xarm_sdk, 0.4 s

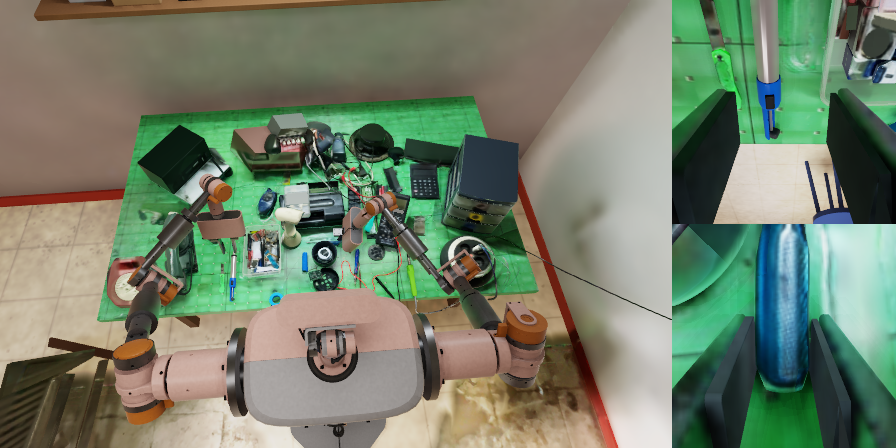R 513 -58 18, 5 34 -94, 100 -10 1, 20. L 460 339 135, -34 0 -94, 1 -100 0, 33. Camera -107 -1 1353, 46 -3 -88, -7 -100 0
right.set_servo_cartesian([513.3, -58.2, 17.6, 179.2, -20.2, 84.7])
right.set_gripper_position(215)
left.set_servo_cartesian([459.8, 339.1, 134.8, -179.8, 19.8, 0.7])
left.set_gripper_position(356)

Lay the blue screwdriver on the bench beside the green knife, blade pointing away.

right.set_servo_cartesian([519.9, -61.0, 29.0, 179.2, -20.2, 84.6])
right.set_gripper_position(0)
left.set_servo_cartesian([445.5, 315.6, 141.5, -179.8, 19.8, 6.2])
left.set_gripper_position(355)
